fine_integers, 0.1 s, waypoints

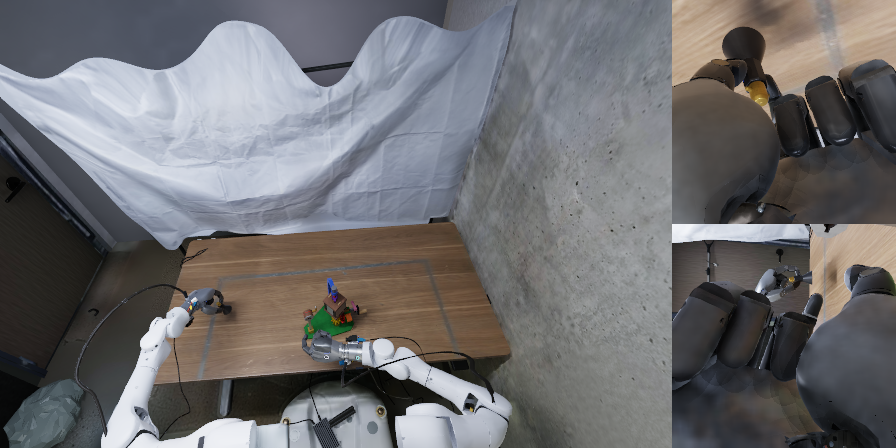R 381 61 164, 88 38 -27, 23 -86 -45, 28, tips -70 -147 219, -68 -183 220, -31 -144 124, -10 -148 121, 4 -149 111. L 552 446 115, 4 -27 -96, 95 30 -4, 16, tips -48 147 223, -46 173 224, -23 143 133, -4 147 129, 11 154 118. Camera -90 -40 1311, 67 -1 -75, -6 -100 -3
38056,6081,16383,-21603,827,-14718,2788,-6956,-14658,21929,-6816,-18268,22010,-3139,-14391,12430,-995,-14819,12130,429,-14946,11081,55244,44600,11520,17260,23719,-2820,1613,-4767,14745,22306,-4646,17335,22374,-2278,14322,13319,-355,14706,12927,1061,15434,11756

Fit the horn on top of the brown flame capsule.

37033,6355,18702,-21034,2275,-12939,3034,-6942,-14682,21923,-6803,-18236,22001,-3142,-14400,12415,-988,-14802,12157,423,-14969,11059,53522,39439,13897,15930,22462,-4686,0,-4766,14744,22307,-4645,17332,22372,-2284,14330,13303,-355,14706,12926,1053,15450,11739
